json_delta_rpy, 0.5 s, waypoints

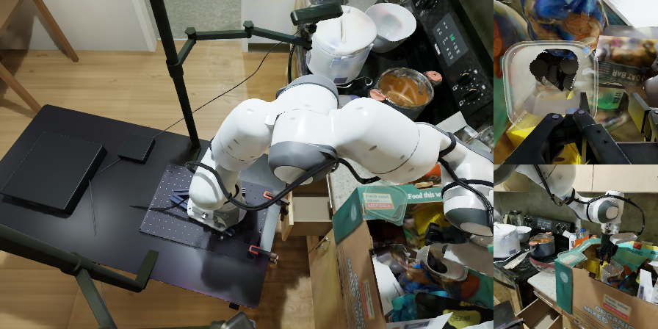R 642 -33 680, -3 -1 -100, -98 19 2, 44. Camera 161 -354 1513, -12 47 -88, 97 24 0

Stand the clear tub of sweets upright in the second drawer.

{"arm": {"position": {"x": 9.1, "y": 0.0, "z": -50.5}, "rotation": {"roll": 0.6, "pitch": -1.7, "yaw": 0.0}}}
